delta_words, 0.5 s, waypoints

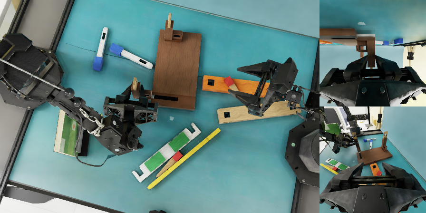R 216 838 276, -86 33 40, 42 1 91, 65. L -71 897 267, 11 49 87, -99 0 12, 24. Camera 979, 0 97 23, 100 0 0

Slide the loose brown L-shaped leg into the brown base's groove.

R left 1 up 1 tipaway 0 L right 16 near 2 tipaway 0 close 24
